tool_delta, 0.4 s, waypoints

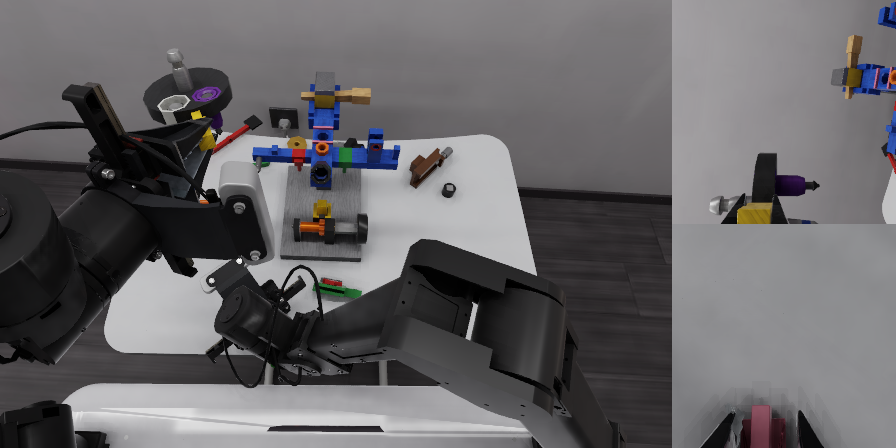R -131 683 228, -46 71 54, 76 0 66, 27. L -103 285 240, 38 19 91, 11 96 -25, 13. Camera 700, 3 88 48, 100 -3 0

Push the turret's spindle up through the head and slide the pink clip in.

R503498502501499500494 L500500500500500500487
